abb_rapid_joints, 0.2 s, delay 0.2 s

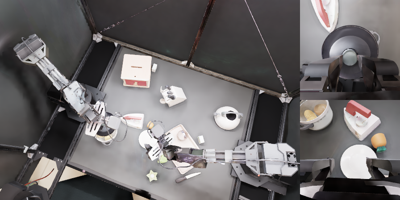R joints 17 19 13 -44 28 83, -80 54 91, 17 65 -75, 85 -48 -23, 56. L joints -27 -31 44 4 71 -34, -82 288 155, 1 -14 -99, -100 -8 0, 25. Camera -175 27 1064, 29 10 -95, 34 -94 1
T_ROB_R: MoveAbsJ [16.6,19.0,13.2,-43.8,28.0,82.9], vmax, fine, tool0;
T_ROB_R: g_MoveTo 55.8;
T_ROB_L: MoveAbsJ [-27.2,-31.3,44.0,4.0,71.5,-34.3], vmax, fine, tool0;
T_ROB_L: g_MoveTo 25.3;

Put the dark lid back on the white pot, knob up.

T_ROB_R: g_MoveTo 55.9;
T_ROB_L: MoveAbsJ [-33.0,-26.3,49.2,4.4,61.1,-35.4], vmax, fine, tool0;
T_ROB_L: g_MoveTo 14.4;
